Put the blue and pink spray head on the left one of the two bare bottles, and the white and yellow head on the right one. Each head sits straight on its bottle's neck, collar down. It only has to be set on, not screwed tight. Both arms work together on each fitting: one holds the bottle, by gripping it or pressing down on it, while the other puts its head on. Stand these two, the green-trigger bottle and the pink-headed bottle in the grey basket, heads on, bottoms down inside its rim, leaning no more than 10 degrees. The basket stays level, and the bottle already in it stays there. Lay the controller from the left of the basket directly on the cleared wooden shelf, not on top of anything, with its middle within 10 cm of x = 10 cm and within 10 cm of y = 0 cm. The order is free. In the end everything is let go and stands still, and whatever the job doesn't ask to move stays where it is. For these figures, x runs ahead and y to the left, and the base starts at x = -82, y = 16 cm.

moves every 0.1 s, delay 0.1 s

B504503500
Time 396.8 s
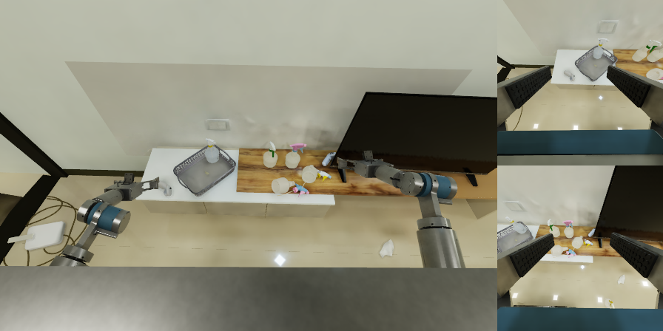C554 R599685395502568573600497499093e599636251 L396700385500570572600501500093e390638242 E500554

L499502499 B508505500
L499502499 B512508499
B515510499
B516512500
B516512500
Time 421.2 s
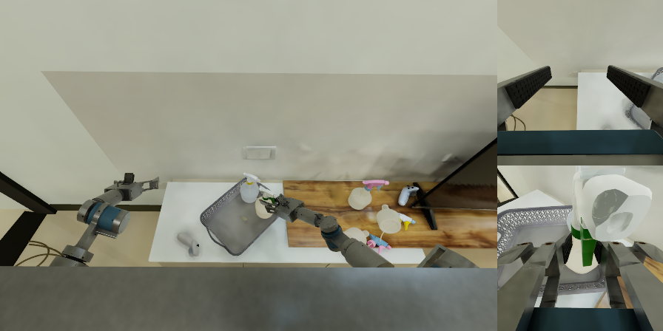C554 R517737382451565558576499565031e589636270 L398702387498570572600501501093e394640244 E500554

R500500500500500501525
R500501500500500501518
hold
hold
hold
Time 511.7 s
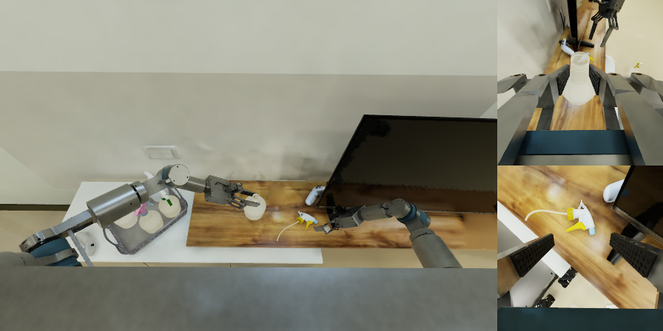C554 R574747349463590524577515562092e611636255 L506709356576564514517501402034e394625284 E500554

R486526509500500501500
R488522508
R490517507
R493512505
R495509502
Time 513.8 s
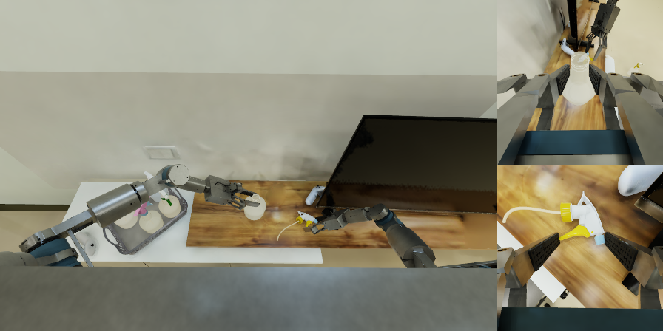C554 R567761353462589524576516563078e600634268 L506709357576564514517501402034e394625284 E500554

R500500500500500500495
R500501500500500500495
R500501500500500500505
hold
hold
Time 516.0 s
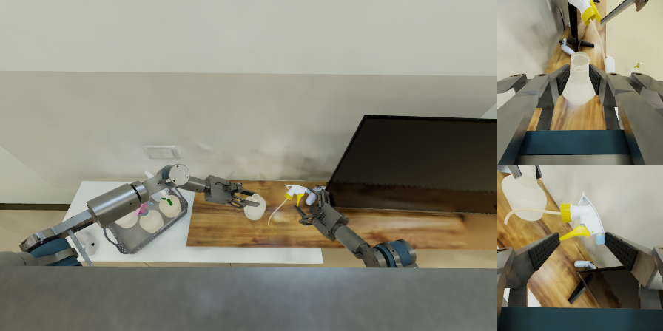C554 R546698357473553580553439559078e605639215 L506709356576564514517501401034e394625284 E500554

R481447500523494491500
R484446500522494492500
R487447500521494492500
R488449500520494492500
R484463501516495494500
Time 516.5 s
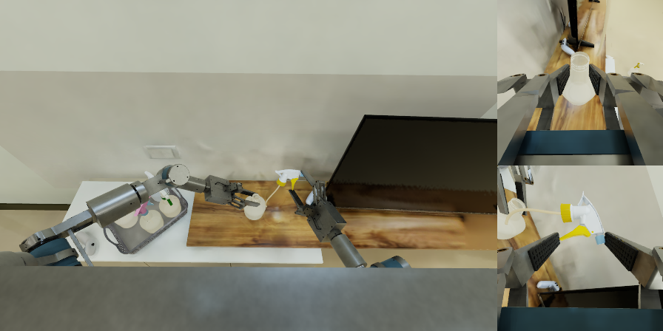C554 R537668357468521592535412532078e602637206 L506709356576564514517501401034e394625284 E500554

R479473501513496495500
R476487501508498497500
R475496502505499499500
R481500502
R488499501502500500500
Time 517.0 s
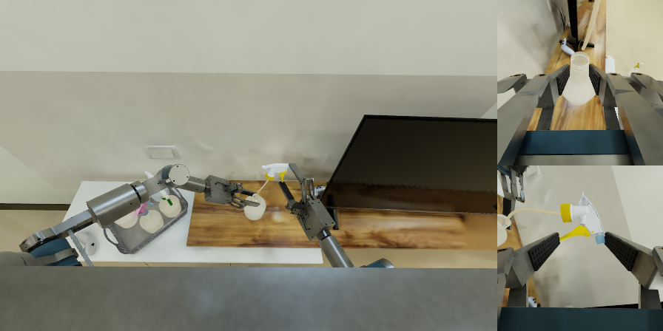C554 R527660357465508593527405518078e597637206 L506709356576564514517501402034e394625284 E500554

R495499501
hold
hold
hold
R500502501
R500504502
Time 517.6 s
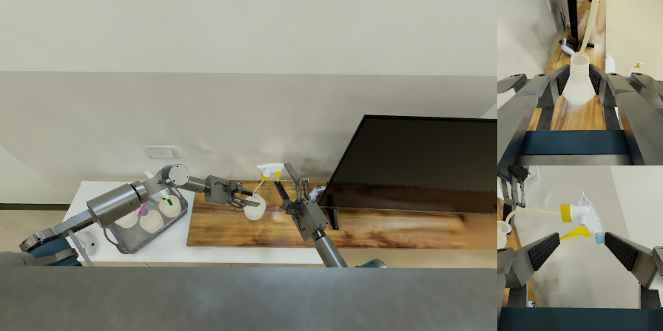C554 R523660357464506593527405517078e593638206 L506709356576564514517501402034e394625284 E500554

R500508503499499501500
R500511504
R501515505
R501517504
R501520503501500498500
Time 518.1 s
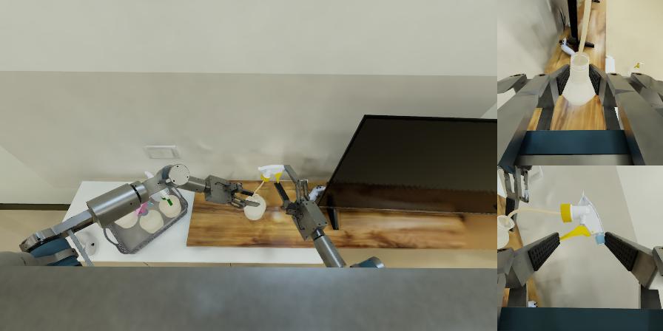C554 R524666359464507593527405518078e593638209 L506709356576564514517501402034e394625284 E500554

R500519503501500497500
R497521501502500496500
R494520499505501494500
R492520498505501494500
R490518498505500494500
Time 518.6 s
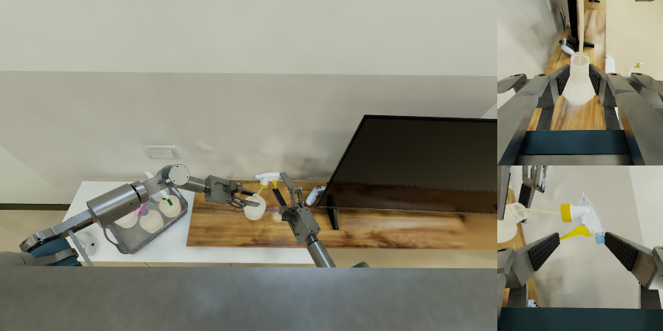C554 R522676359464505593519403512078e587639212 L506709356576564514517501402034e394625284 E500554

R491519498505500494500
R491520498505501495500
R491517499505501495500
R491516499504500495500
R492514499503500496500
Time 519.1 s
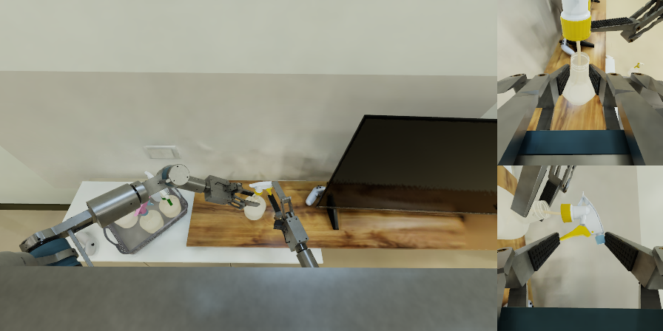C554 R517687358465500594508400503078e577639217 L506709356576564514517501402034e394625284 E500554

R494511499503501497500
R496507499
R497504500
R499502500
hold
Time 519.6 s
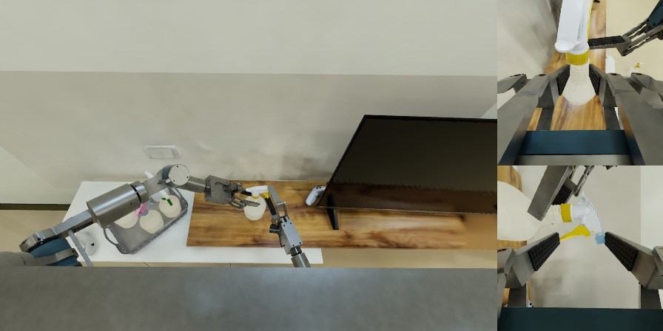C554 R515691357466498594504400500078e573639223 L506709357576564514517501402034e394625284 E500554

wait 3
R501501499
R501501498
R501503498
R501505498
R501506499
R500507500
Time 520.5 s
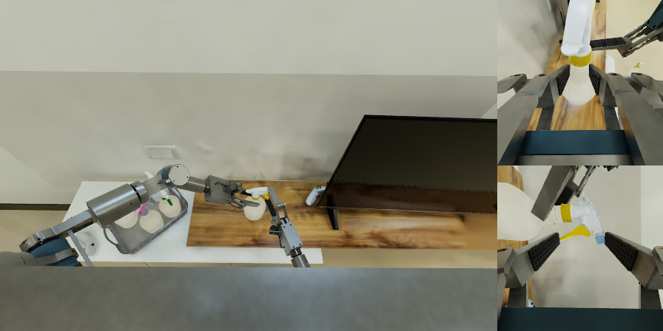C554 R515693357466498594504400500078e573639223 L505709356575564514517501402034e394625284 E500554

R500506501
R500504501
R500502500
hold
hold
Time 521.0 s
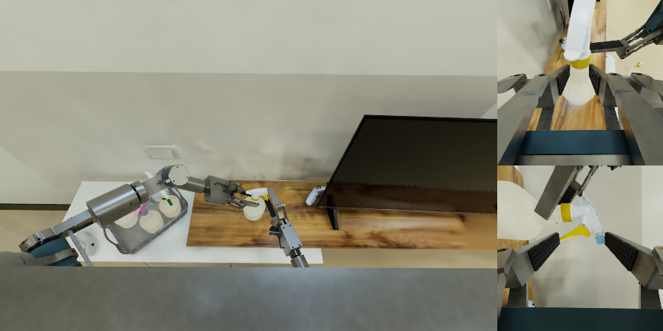C554 R515694357465498594505400499078e573639226 L505709356575564514517501402034e394625284 E500554

hold
R501501500500499499517
R501501500500499499517
R500500500500500500513
hold
hold
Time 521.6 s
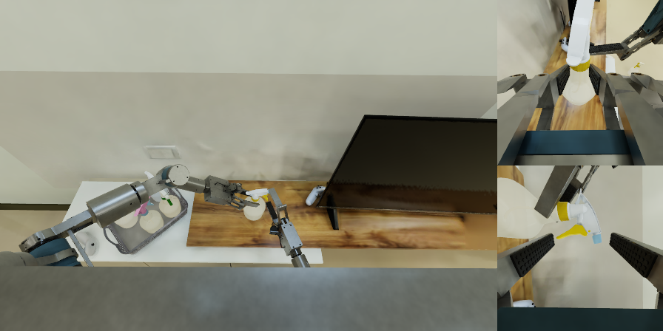C554 R515694357465498594504400499092e573639225 L505709357575564514517501402034e394625284 E500554

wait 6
R501501498
R502501496
R503500491
R505501487
R508502479 L500501499
R510502473 L498501499
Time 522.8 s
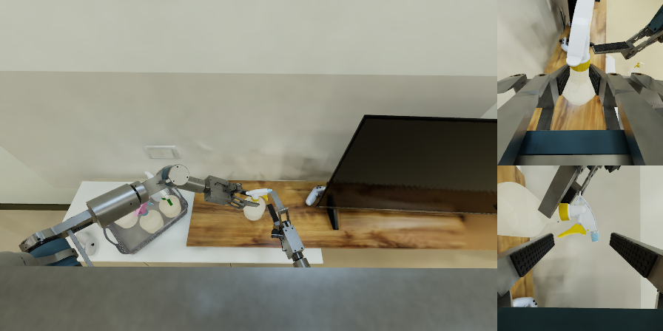C554 R517694353465498594504400499092e574639221 L505709357575564514517501402034e393625284 E500554

R511502468 L488501497500498500500
R513502465 L479502495500496500500
R513502466 L465505490500494500500
R511503471 L454506487500492500500
R507502480 L448507485500491501500
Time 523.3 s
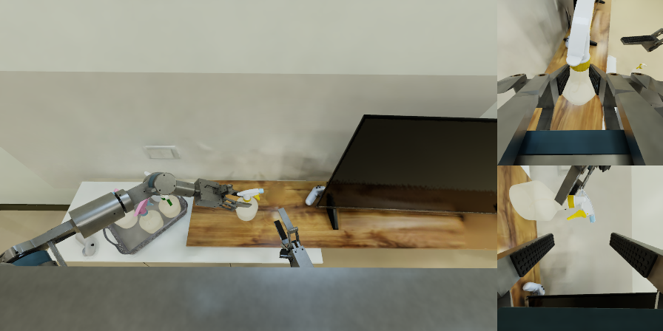C554 R522694338465498594504400499092e578637209 L497708355575563519523501403034e385627279 E500554

R504501487 L445507484500491501500
R502501494 L445506485501491500500
R501501498 L445506484500490500500e467501455
L446507484500490500500e471498456
L447507484500490500500
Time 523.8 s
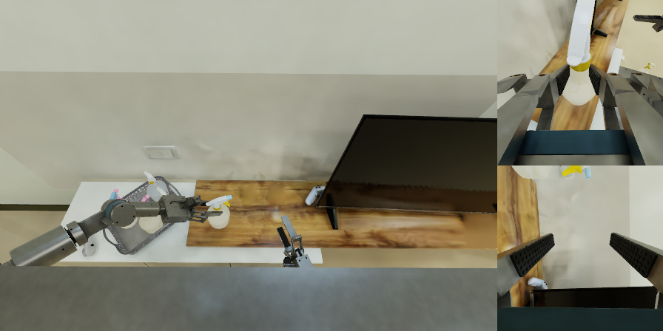C554 R524695332465498594504400499092e580636204 L466711347570563533542501409034e362628255 E500554

L445506484499490500500
L447507482499491500500
L446505484500490500500
L446507483499490500500
L446506485500488500500
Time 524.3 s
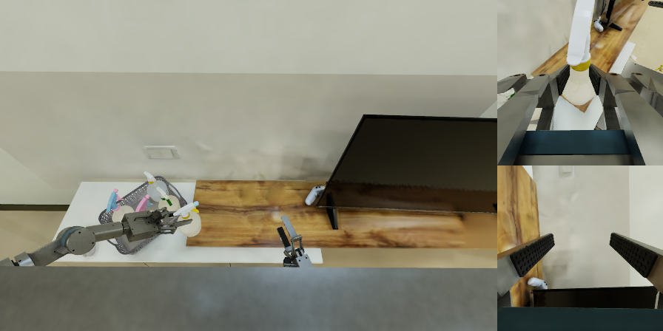C554 R524695332465498594504400499092e580636204 L437713340563563546558501419035e348622236 E500554

L446505486499485500500
L446504487499481499500
L446504489500479499500
L446504488500478500500
L446503489500477500500
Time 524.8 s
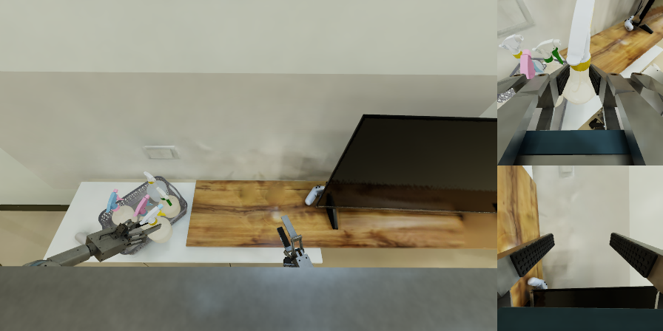C554 R524695332465498594504400499092e580636204 L408714334545562564582500443035e348618213 E500554

L448504490500477499500
L449503492500477499500
L457501497499476499500
L466501501499476499500
L475499506500475499500
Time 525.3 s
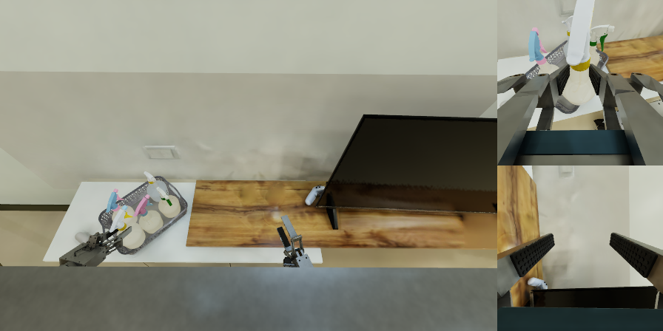C554 R524695332465498594504400499092e580636204 L382716330517563576598498479035e375625191 E500554

L481497511501475499500
L487499513500477499500
L489501512500479500500
L493507510500484499500e547499529
L496512507500489499500e513501514
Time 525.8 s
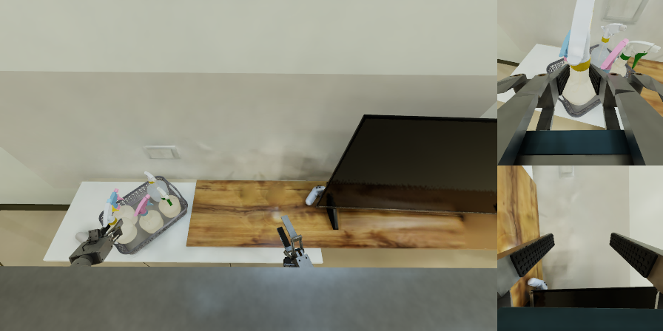C554 R524695332465498594504400499092e580636204 L372716336482562576597496526035e426632204 E500554

L496510504500496502500
L498508501
L500505500
hold
hold
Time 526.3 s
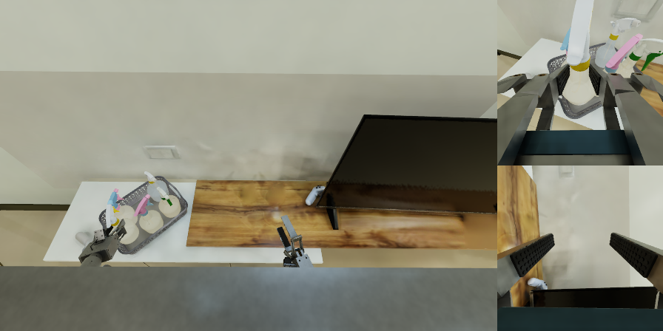C554 R524695332465498594504400499092e580636204 L371721336477563574595496532035e429633207 E500554

hold
L500505501
L500509502
L501518502499500499500
L501525503
L500527503
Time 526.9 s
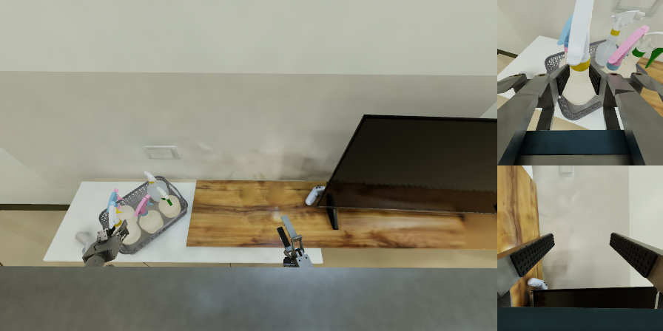C554 R524695332465498594504400499092e580636204 L371726337477563574595496532035e428634210 E500554

L499525502
L499521501
L500516501
L499509501
L500505500
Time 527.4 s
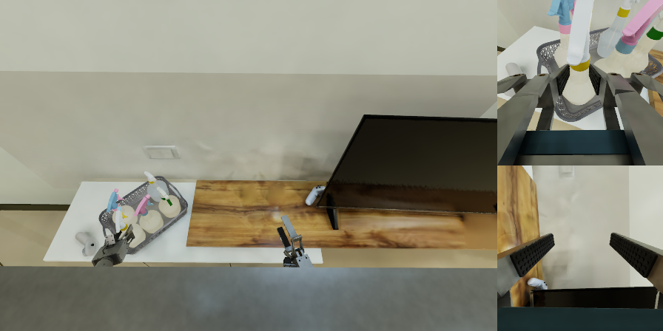C554 R524695332465498594504400499092e580636204 L372737338478564574595496532035e424636214 E500554

L500502500
hold
hold
hold
L500501500500500500520
L500500500500500500520
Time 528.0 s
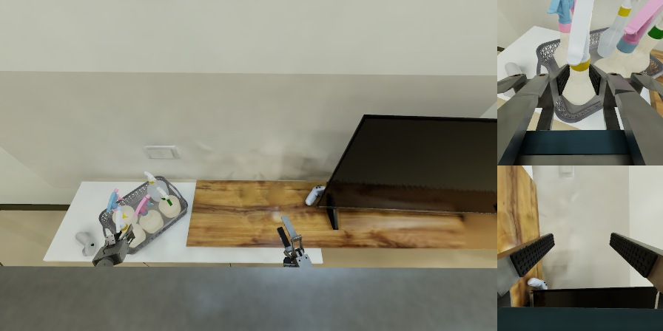C554 R524695332465498594504400499092e580636204 L372738338478563574595496532037e424636215 E500554

L500500500500500500514
hold
hold
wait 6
L500498497
L501496495
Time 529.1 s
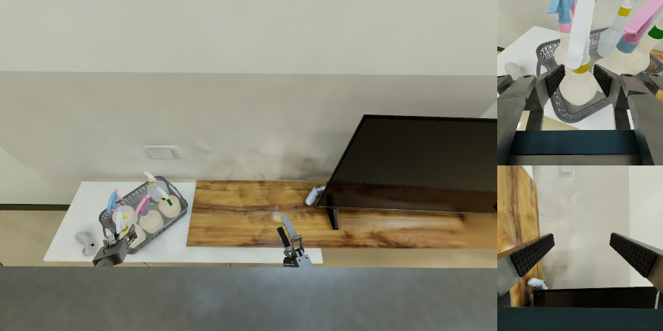C554 R524695332465498594504400499092e580636204 L371738338477563574595496532052e424636214 E500554

L504491488
L505486482
L506481474
L507477469499499499500
L496476471498495498500
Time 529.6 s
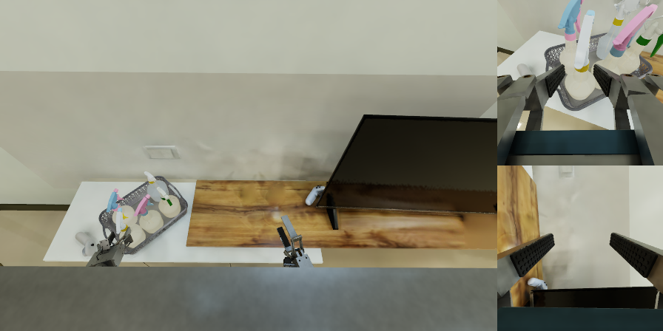C554 R524695332465498594504400499092e580636204 L373729330477563575594496533052e427633205 E500554

L485476474496493496500
L473481479493490494500
L463484485492484492500
L464492491491482491500
L467497496490482490500
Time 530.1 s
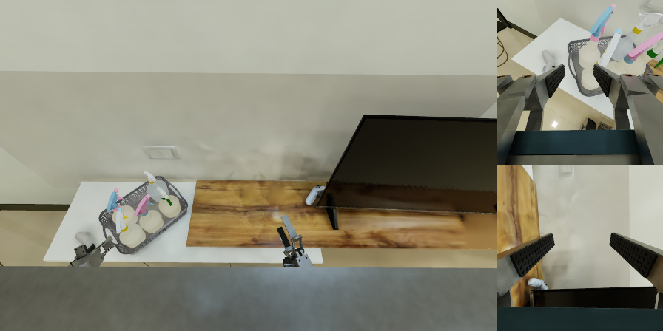C554 R524695332465498594504400499092e580636204 L361720318471574561584489553052e429630201 E500554

L468504503491482490500e475519535
L467512507492484491500e460520533
L458518512493488494500
L455523516494489494500
L456525518496490495500e450508537
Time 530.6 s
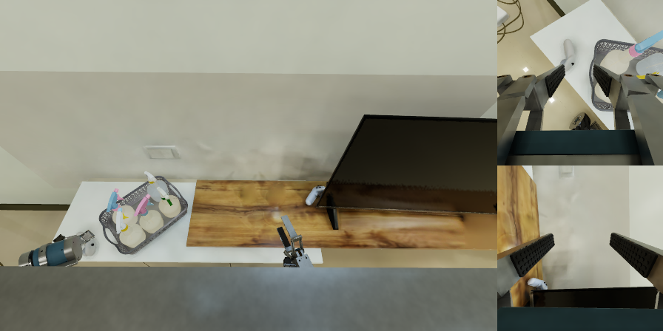C554 R524695332465498594504400499092e580636204 L342726319470587539563487577052e415639220 E500554

L459526519497492496500e451504534
L469524515497495498500
L479524512498496498500
L486515510
L493509506
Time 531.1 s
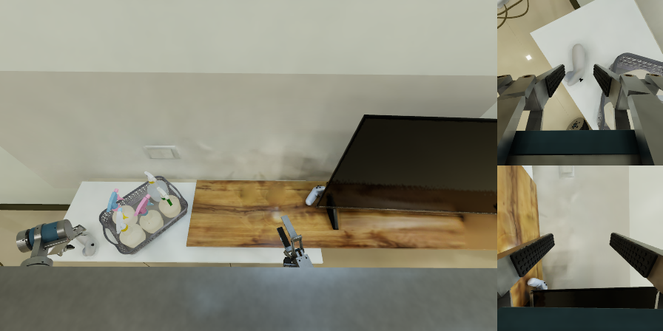C554 R524695332465498594504400499092e580636204 L326740326471591531553488584052e397640236 E500554

L497503503
hold
hold
hold
L499506502500500500513
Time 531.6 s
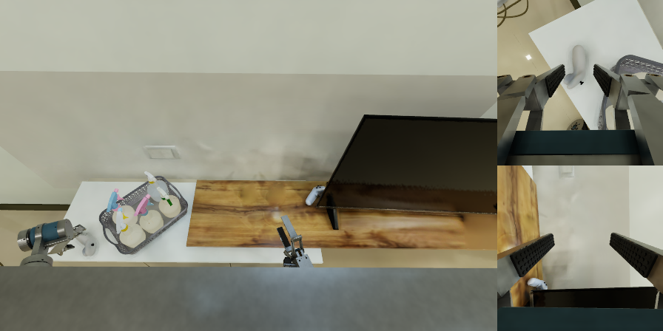C554 R524695332465498594504400499092e580636204 L325742327471591530552488584052e395640239 E500554

L497511503500500500513
L494520505500500500508
L492528507
L490529509
L490528510
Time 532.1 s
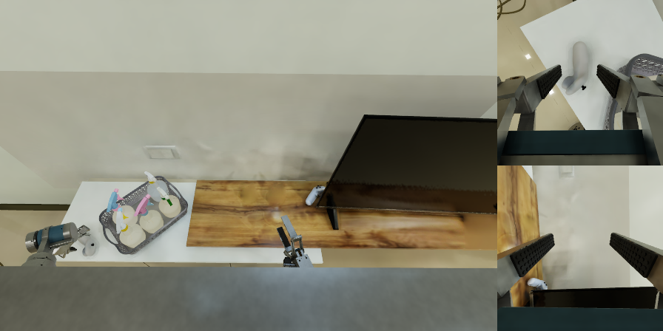C554 R524695332465498594504400499092e580636204 L322752329471591530552488585064e391639244 E500554

L491522510
L494519507
L495511507
L497505504
L498502501
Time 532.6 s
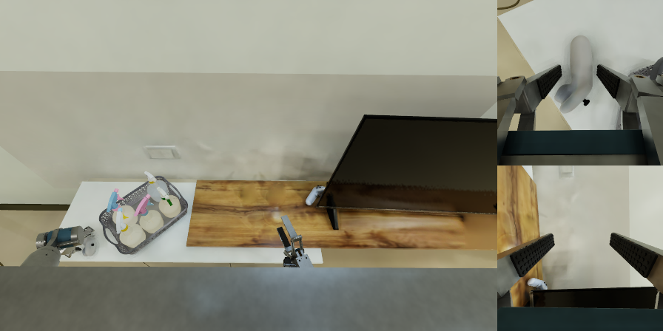C554 R524695332465498594504400499092e580636204 L319763333472591530552488585064e385636254 E500554

hold
hold
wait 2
L500501500500500500495
L501501500500500500495
L500500500500500500490
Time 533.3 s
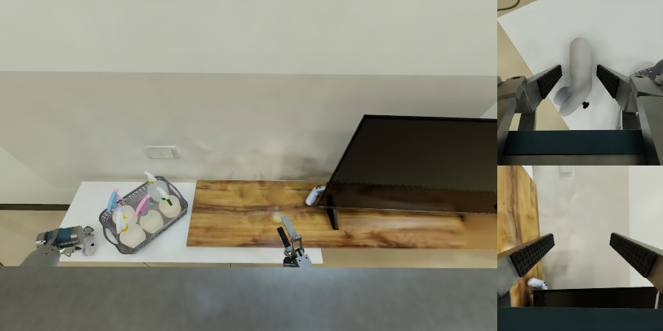C554 R524695332465498594504400499092e580636204 L319763333471591531552488585063e384635255 E500554

L500500500500500500490
L500500500500500500490
L500500500500500500490
L500500500500500500490
L500501500500500500490
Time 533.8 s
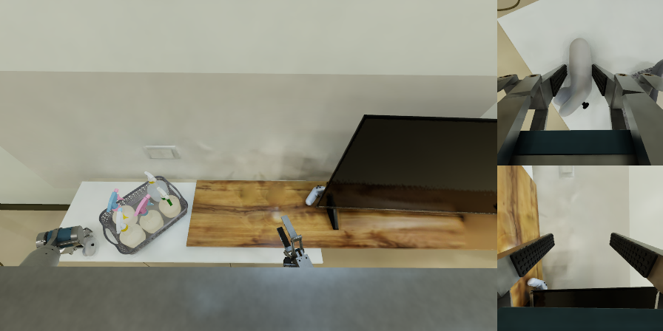C554 R524695332465498594504400499092e580636204 L319763333471591531552488585043e384635255 E500554

L500501500500500500490
L500500501500500500490
L500500500500500500495
L500500500500500500495
L500500500500500500495
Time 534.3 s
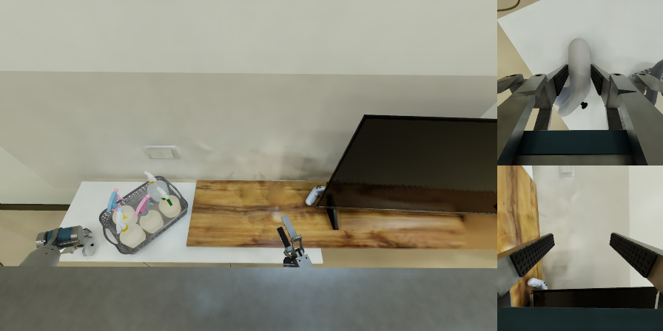C554 R524695332465498594504400499092e580636204 L319763333471591531552488585039e384635254 E500554

L500500500500500500505
L500500500
hold
L500497500
L499494500
L499485498
L500477496500501500500
L511470495500504500500
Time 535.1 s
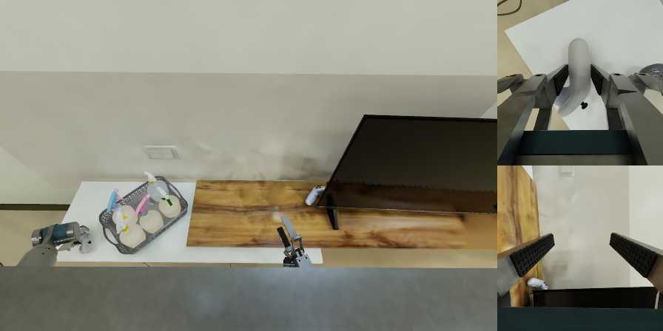C554 R524695332465498594504400499092e580636204 L318758335471590531552488584039e385636252 E500554

L521465495499505500500
L533463495499507499500
L542461497500509499500
L545462497500508500500
L544461497500508500500
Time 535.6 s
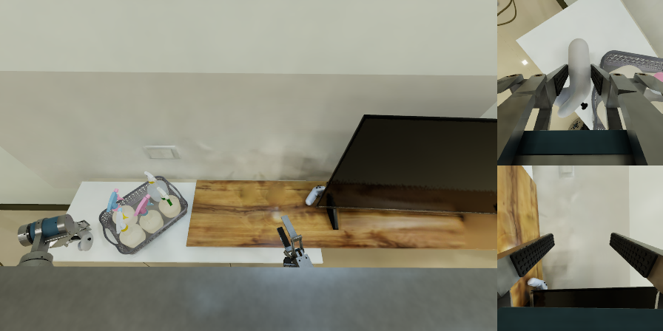C554 R524695332465498594504400499092e580636204 L333736333475591535562488577039e396640237 E500554

L543461497500509500500
L544460498500509500500
L544461498500509500500e507500482
L544459498500509500500e502500484
L544465497499510500500
